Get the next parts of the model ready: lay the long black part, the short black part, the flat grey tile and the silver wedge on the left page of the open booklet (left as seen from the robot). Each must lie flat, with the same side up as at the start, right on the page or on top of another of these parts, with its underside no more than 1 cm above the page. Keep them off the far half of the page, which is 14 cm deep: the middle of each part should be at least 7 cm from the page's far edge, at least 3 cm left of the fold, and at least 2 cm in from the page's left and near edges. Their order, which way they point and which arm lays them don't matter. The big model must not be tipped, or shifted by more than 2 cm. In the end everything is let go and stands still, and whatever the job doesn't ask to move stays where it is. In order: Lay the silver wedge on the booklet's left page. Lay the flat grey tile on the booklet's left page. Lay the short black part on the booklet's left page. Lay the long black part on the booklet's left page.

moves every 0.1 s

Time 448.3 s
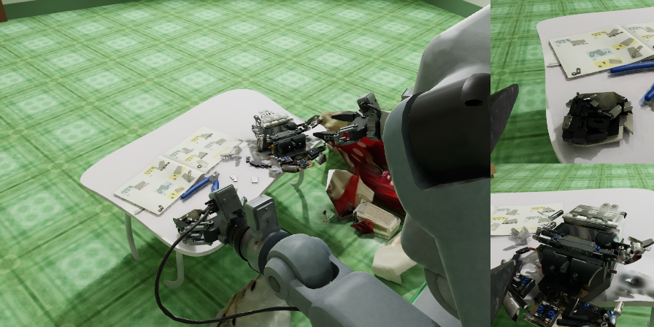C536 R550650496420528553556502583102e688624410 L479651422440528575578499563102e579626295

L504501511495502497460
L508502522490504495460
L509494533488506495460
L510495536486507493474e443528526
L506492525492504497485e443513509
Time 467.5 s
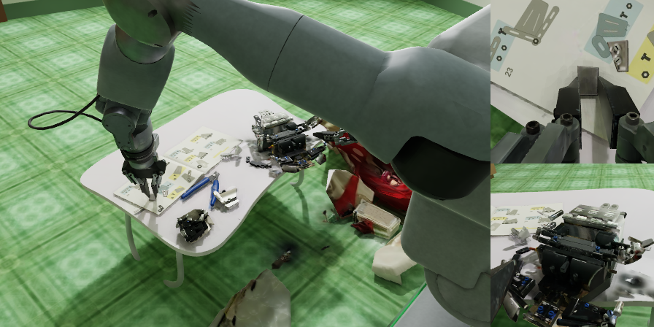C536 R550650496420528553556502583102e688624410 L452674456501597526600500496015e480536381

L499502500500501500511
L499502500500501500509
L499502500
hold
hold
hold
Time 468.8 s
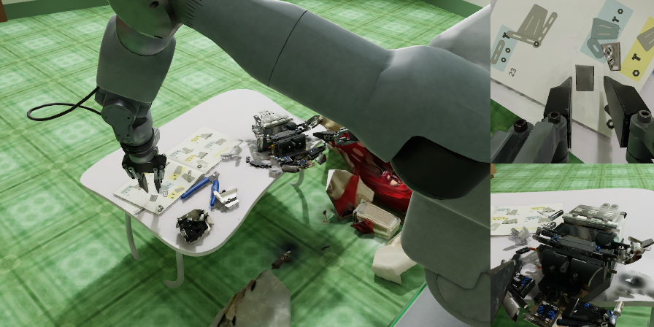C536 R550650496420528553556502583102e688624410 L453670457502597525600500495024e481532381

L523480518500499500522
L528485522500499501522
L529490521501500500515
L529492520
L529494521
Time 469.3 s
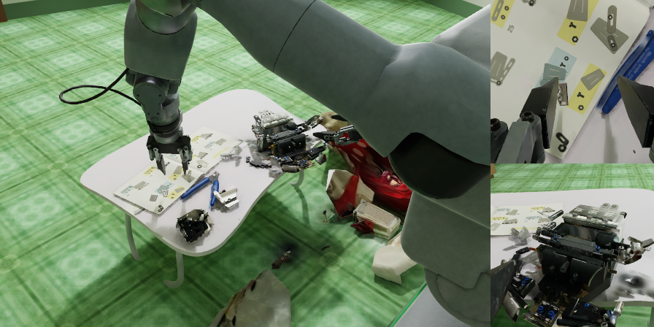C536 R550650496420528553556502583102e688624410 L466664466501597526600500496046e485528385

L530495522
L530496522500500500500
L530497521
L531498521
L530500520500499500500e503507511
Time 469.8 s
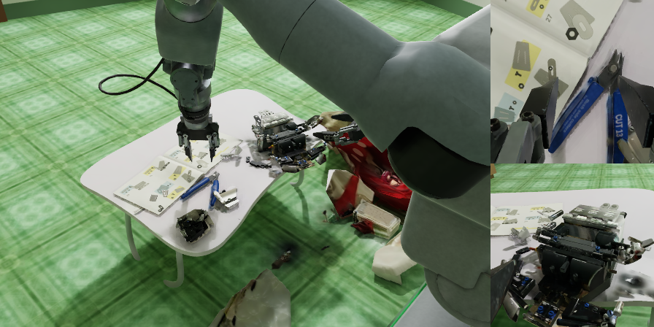C536 R550650496420528553556502583102e688624410 L480663477500597526600501497046e489528393

L531502521e502509511
L533502521
L531502521
L528502521
L527502520500499500500
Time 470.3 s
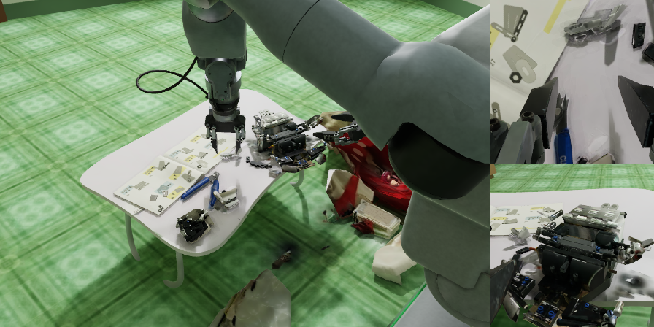C536 R550650496420528553556502583102e688624410 L494664486500597526600500498046e493531399

L517501513e499511505
L513502510e496513502
L513503510
L515503510
L512502508
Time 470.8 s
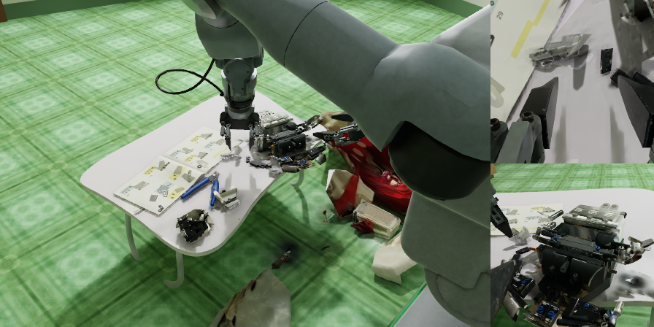C536 R550650496420528553556502583102e688624410 L502666492500597526600500498046e494535403

L508501506
L507501506e497508501
L506501506e496509500
L506501505
L505500505
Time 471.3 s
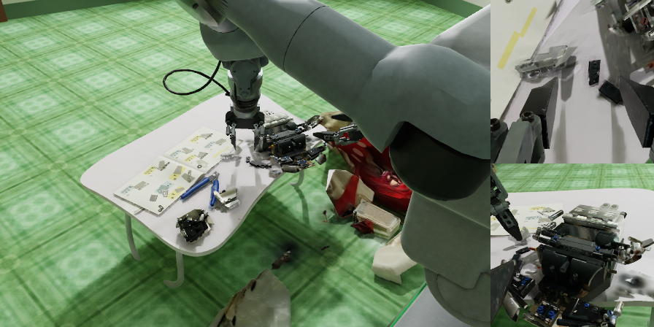C536 R550650496420528553556502583102e688624410 L505667495500597526600501498046e494538405

L506500504
L504500503
L502500501
hold
hold
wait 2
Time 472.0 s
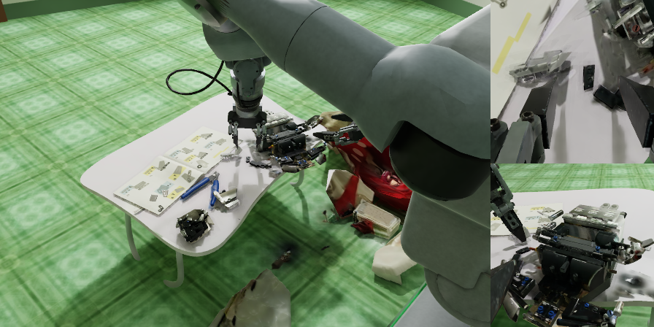C536 R550650496420528553556502583102e688624410 L507667495500597526600501499046e494539405

hold
hold
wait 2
L501508501500501500474
L501516501500503500474
L501518501500504500482
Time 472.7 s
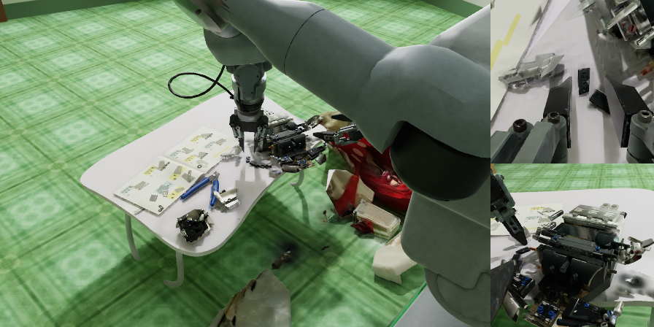C536 R550650496420528553556502583102e688624410 L508671496501597526600500496023e494541406

L498515500500502500495
L498511501e495514499
L498508500e495512498
L499505500
L498503501
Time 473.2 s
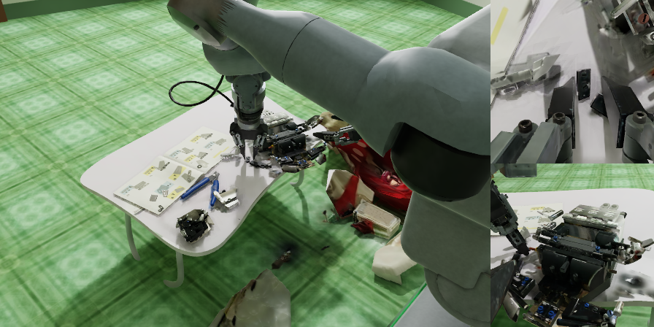C536 R550650496420528553556502583102e688624410 L508676495502597525600500494020e493546407

L497502501500500500480
L497502500500500500480
L498502500500500500489
L498501500500500500491
L498495499500500500492
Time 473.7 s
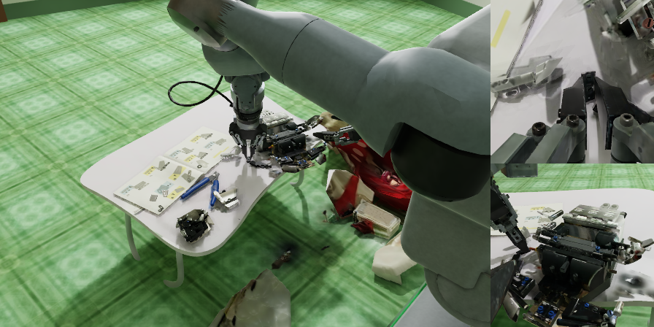C536 R550650496420528553556502583102e688624410 L508676496502597526600500494009e493546406

L499489499500500501492
L494474498
L490463496e492478483
L491473498e493486487
L497490501
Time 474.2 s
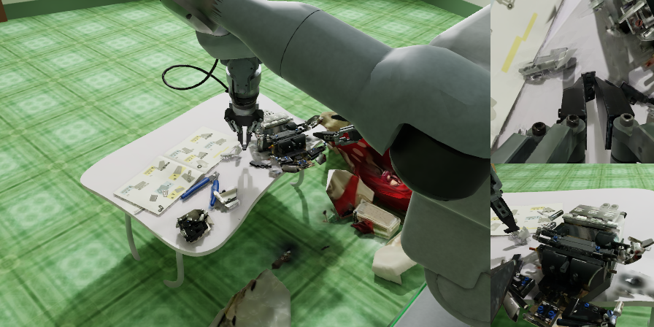C536 R550650496420528553556502583102e688624410 L505665495501597526600500495009e491540402

hold
hold
hold
L487497494500496500491
L474494487500491500491
L464494483500488500491
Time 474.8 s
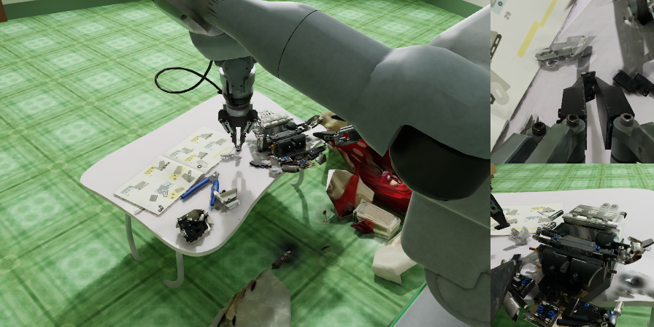C536 R550650496420528553556502583102e688624410 L499664491499597526600500503009e489539399

L465496483500488500491
L466498482500488500491
L477498489500492501491
L477500488500492501491
L473501486500490500491
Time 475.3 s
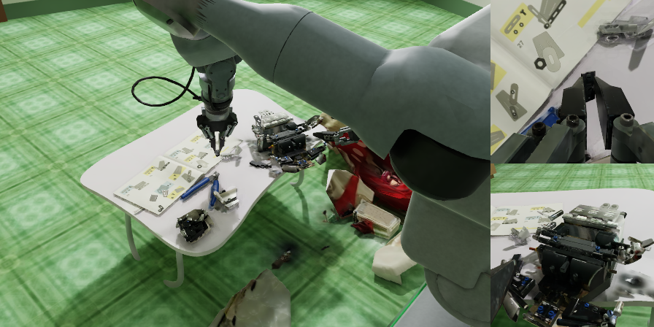C536 R550650496420528553556502583102e688624410 L486663484495597525598500520009e485538392

L463502481500487500491e494495487
L474501488500491500491e499494494
L474503488500492501491
L470506486501489501491
L466508483500488501491
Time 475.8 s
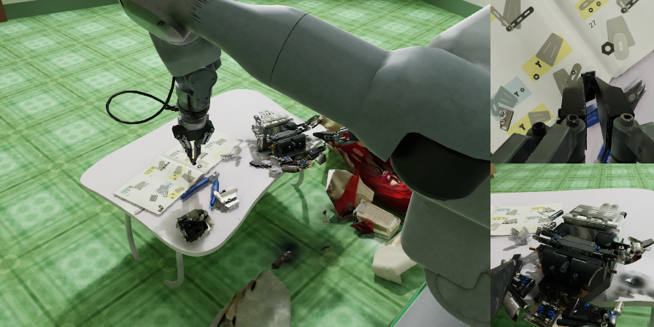C536 R550650496420528553556502583102e688624410 L472665477490597524592500538009e483537387

L477508487499492500491
L483509491500494500491
L485511492500495500491
L486513491500496500491
L489510494500496500491
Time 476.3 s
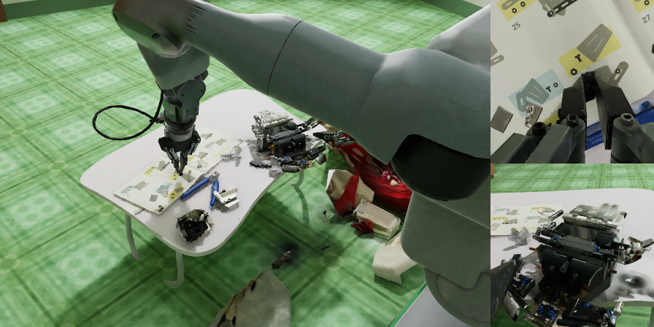C536 R550650496420528553556502583102e688624410 L465669474488597523589500546009e481540386

L491508495500497500491
L493505497
L494506497
L496507498
L497509497
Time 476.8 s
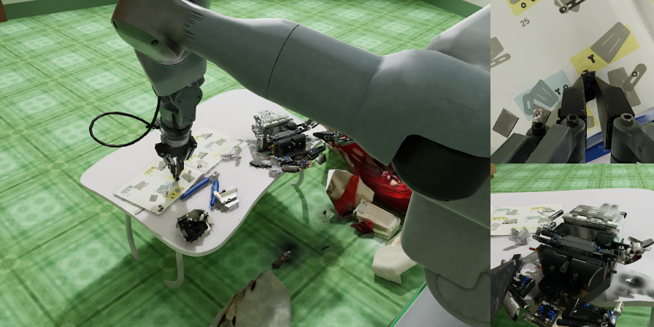C536 R550650496420528553556502583102e688624410 L463673473488597523588500548009e480542386

L497509498
L497506498
L498503499500499500514
L499501500500499500511
L499501499500500500508
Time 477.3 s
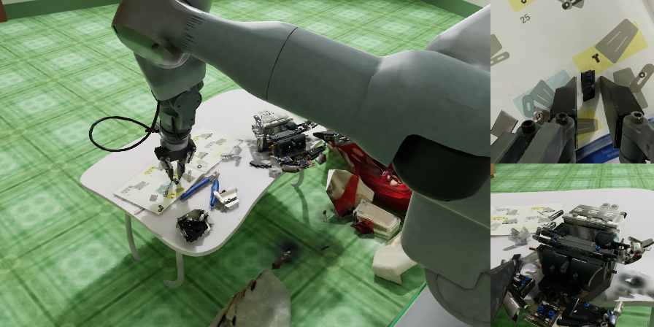C536 R550650496420528553556502583102e688624410 L463675472488597523588500548018e480544386

hold
Le502497503
Le502497503
L498499500
hold
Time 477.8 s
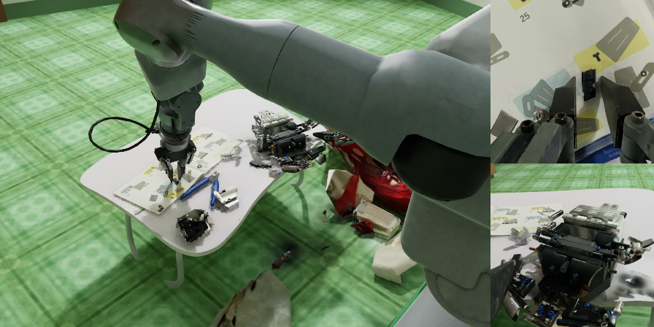C536 R550650496420528553556502583102e688624410 L462675472488597523588500548019e481542387

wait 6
L500492500
L501484501
L511477503500497500500
L521473506500494500500
L531480511501494499527
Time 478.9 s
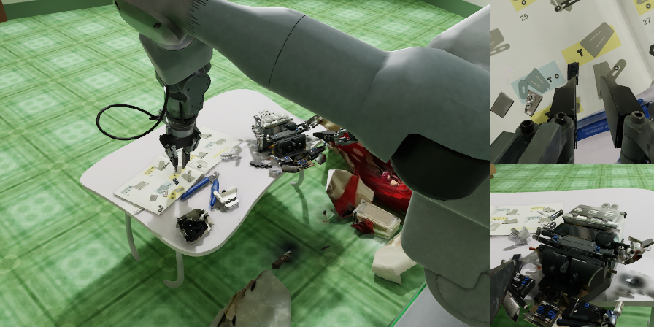C536 R550650496420528553556502583102e688624410 L467666474486597522584500554023e482537386

L535488513501493499527e497507498
L537493510500493499518e493517496
L530497508501496498505
L529499508501496498500
L531501508500493499500e496522503
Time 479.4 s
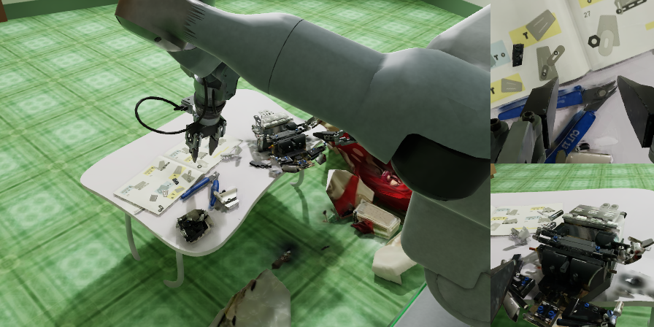C536 R550650496420528553556502583102e688624410 L481662479484596521577499564045e481541387

L539501512500493499500e495530505
L531502508501495497500
L529502508501495498500
L531503509501493499500e501527509
L538504511500494499500e501536510
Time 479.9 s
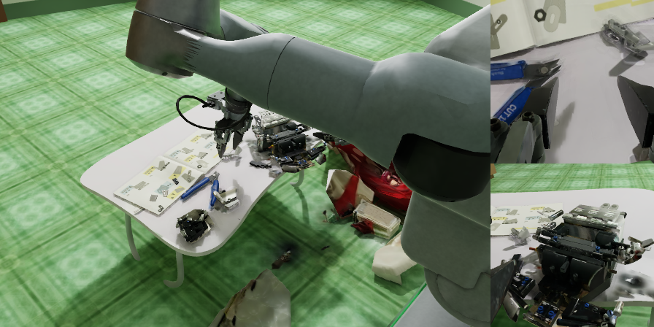C536 R550650496420528553556502583102e688624410 L496663484482596520568497573045e481552390

L530504507500495498500
L523504507501497498500
L518505505500497499500e502528504
L519506504500497499500e502534503
L519506505501497498500
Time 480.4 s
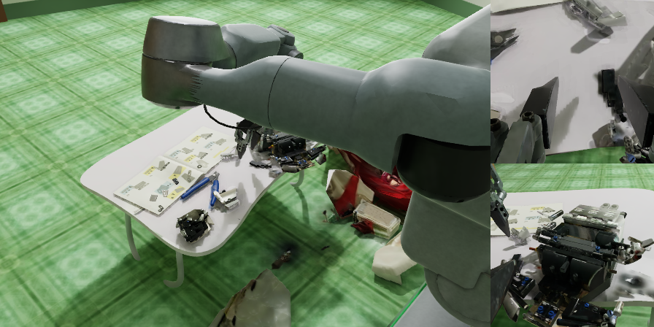C536 R550650496420528553556502583102e688624410 L506665487483596520563495577045e482565394

L513504504
L510503502500499500500e503525501
L507502501e502530498
L510504501500498498500
L507502502
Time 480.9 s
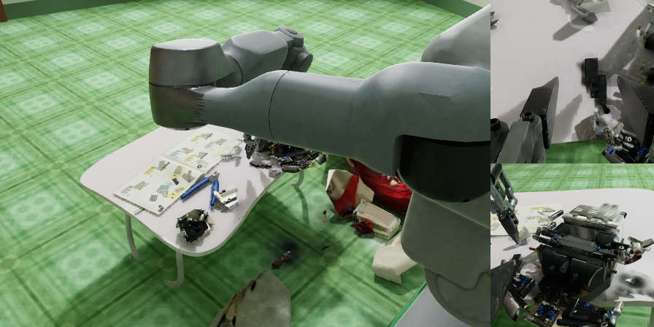C536 R550650496420528553556502583102e688624410 L511666488483596520562495579045e484573394

L507502502500498500500
L505502501e503516500
L502501500e502515498
L502502499
hold
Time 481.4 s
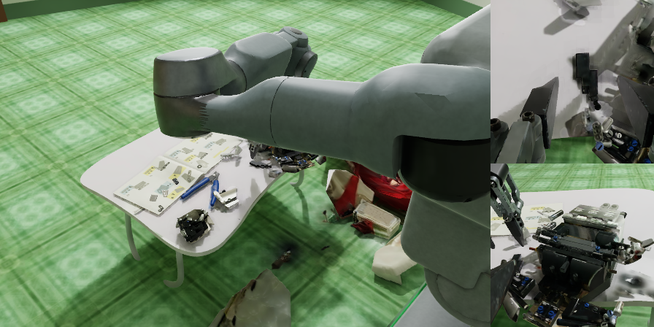C536 R550650496420528553556502583102e688624410 L513667489482596520561495579045e485577395

L498500499
hold
hold
hold
L500508502500500500484
L501516504500500500484
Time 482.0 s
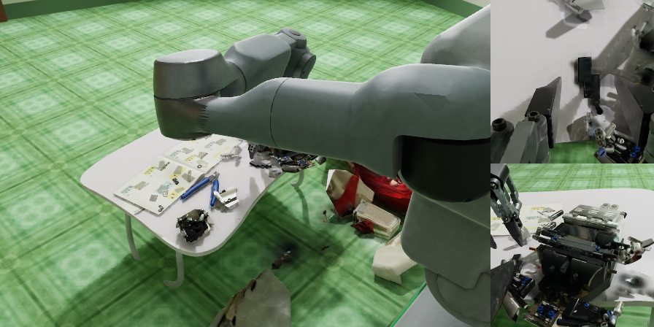C536 R550650496420528553556502583102e688624410 L512667489482596520560495580041e485577395

L503519502499500500489
L503518500e505517501
L502513501e504516499
L503510500
L502505501
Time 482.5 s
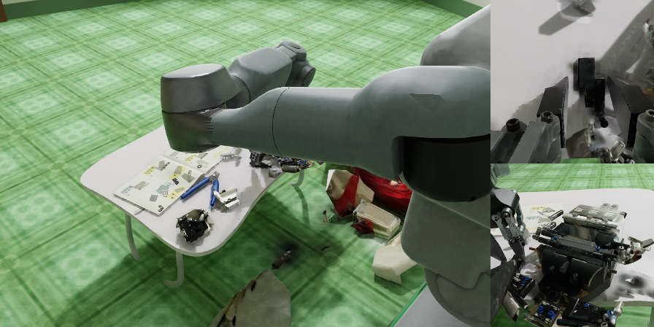C536 R550650496420528553556502583102e688624410 L512675489482597519560496580030e487583396

L502504501
L503503501501500499470
L502502501500500499470
L501501500500500500481
L501501500500500500481
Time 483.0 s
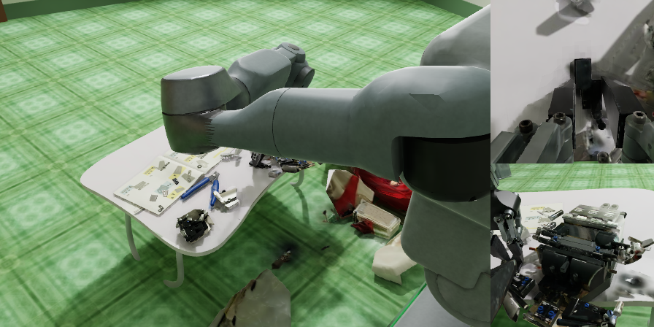C536 R550650496420528553556502583102e688624410 L512675490482597519560495580020e487583395

L498498500500500500481
L495495500
L492488499
L491483500
L492475500
L492469498e493492493
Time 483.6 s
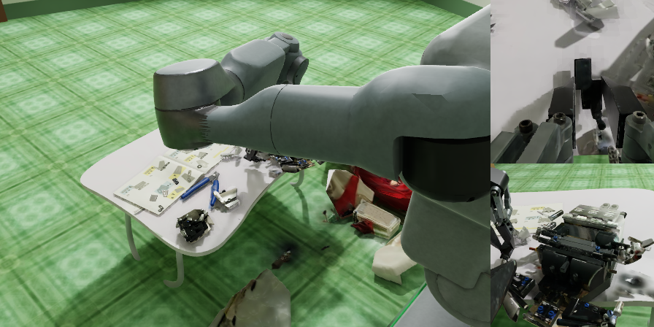C536 R550650496420528553556502583102e688624410 L508668489482597518560496580020e485581394

L495478500e496496494
L500492501
L502499500
hold
hold
L489497495
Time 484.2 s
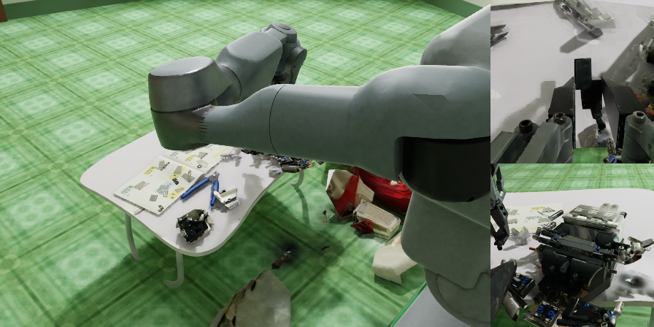C536 R550650496420528553556502583102e688624410 L507664488482597519560495580020e483580391

L476495491
L466495489
L467496489501499500490
L469496489
L468497489500499500490
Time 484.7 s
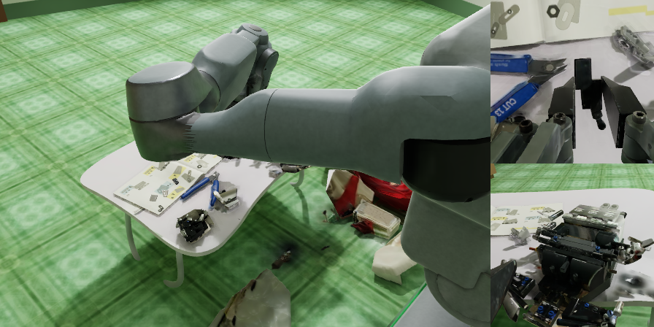C536 R550650496420528553556502583102e688624410 L492663483482597519559495580020e479578383

L467498490
L465500489501498500490
L478499493e496504487
L479501493e497505488
L475504491
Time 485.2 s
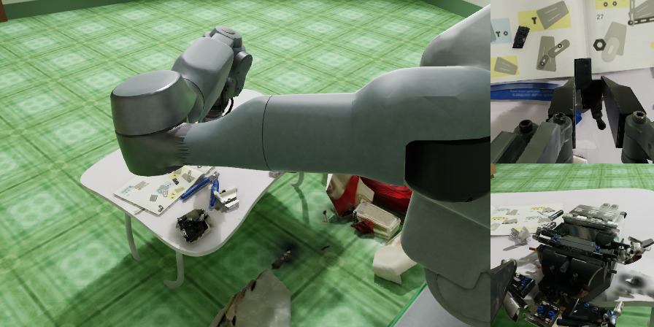C536 R550650496420528553556502583102e688624410 L479663478482596519559495581020e476578376

L464505486500498500490
L478503492
L480506493
L476509492500499499490
L469511487
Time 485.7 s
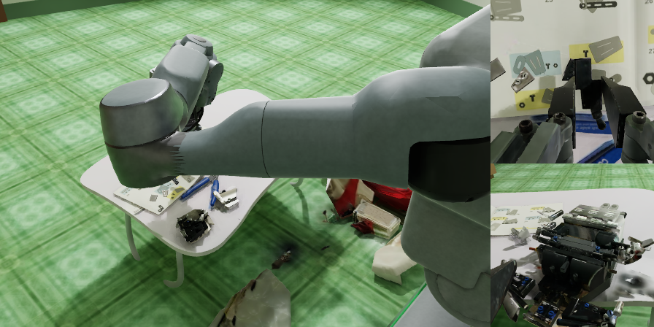C536 R550650496420528553556502583102e688624410 L464665473482596519557495582020e474578369

L478508491
L486510493
L489512495
L490513494
L491510495
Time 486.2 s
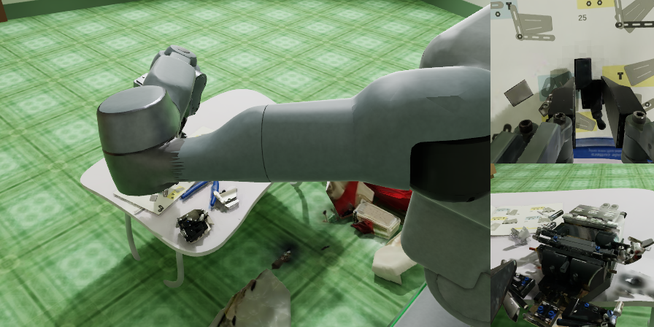C536 R550650496420528553556502583102e688624410 L457669470482596519556495582020e474579367

L493509496
L496506497
L498507498
L499508499
L500510498
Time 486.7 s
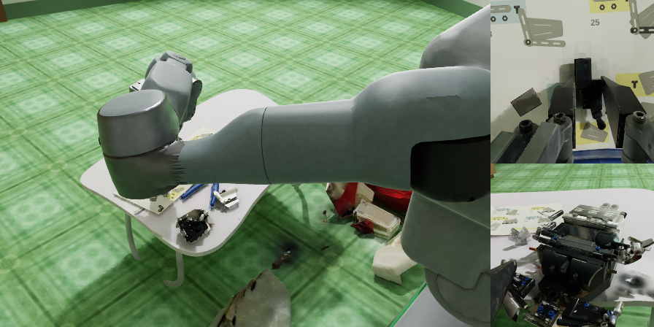C536 R550650496420528553556502583102e688624410 L455672469481596519556495583020e474579367

L500509499
L501506500500500500514e500495503
L501504501500500500511e499493503
L500500501500500500509
hold
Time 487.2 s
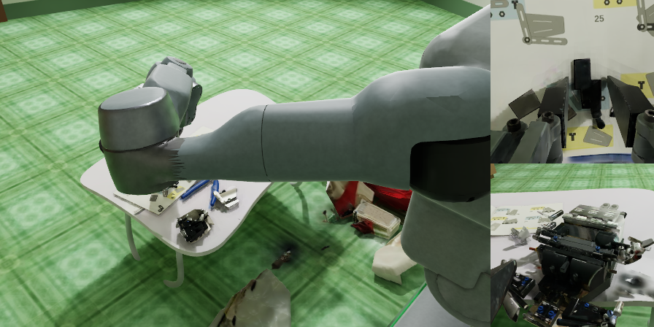C536 R550650496420528553556502583102e688624410 L455674469482597518556495583030e474578367

hold
hold
L500493501
L500486501
L500471501500500501540
L500459501500500501540
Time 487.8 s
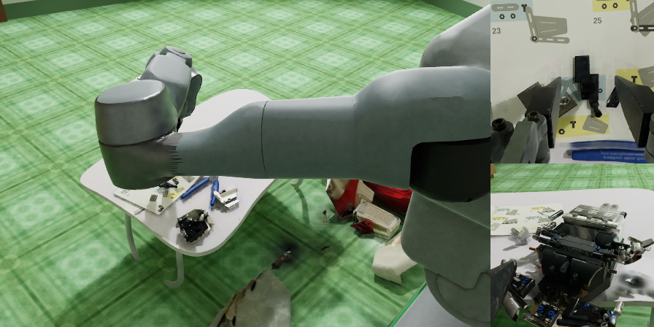C536 R550650496420528553556502583102e688624410 L455667468481597517555496583051e473575366

L503450498501501500540
L505447492501501500540
L503467494501500501530
L502488501501501501516
L502501499500501500505
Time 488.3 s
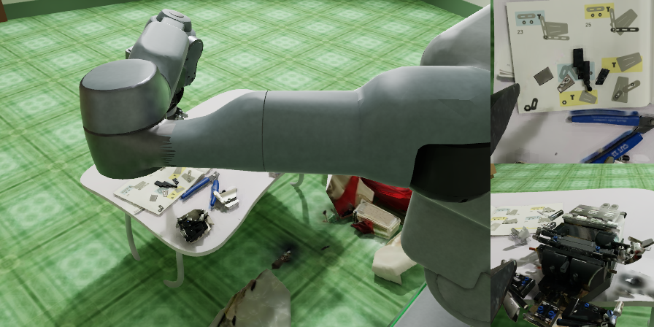C536 R550650496420528553556502583102e688624410 L456651467481596519556495583100e471568363

L500502499
L500502499
hold
hold
hold
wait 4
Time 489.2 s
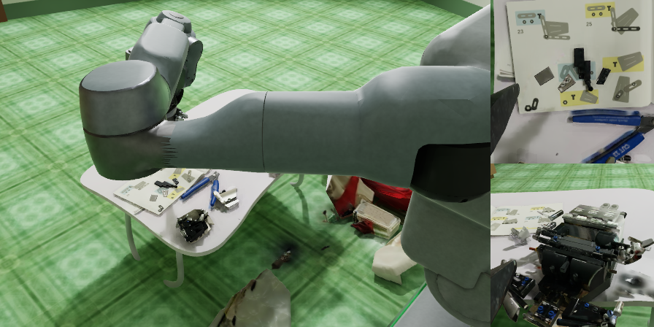C536 R550650496420528553556502583102e688624410 L456651466481596519556495583101e471568362

hold
hold
hold
hold
hold
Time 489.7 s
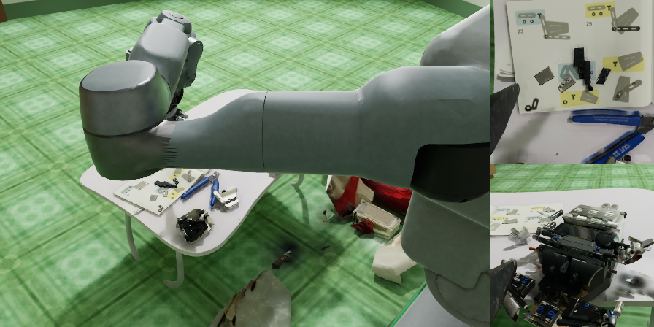C536 R550650496420528553556502583102e688624410 L456652466481596519556495583101e471568362

hold
hold
hold
hold
hold
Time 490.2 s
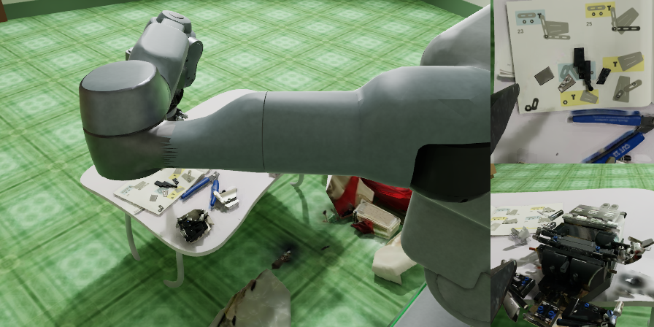C536 R550650496420528553556502583102e688624410 L456652466481596519556495583101e471568362

done
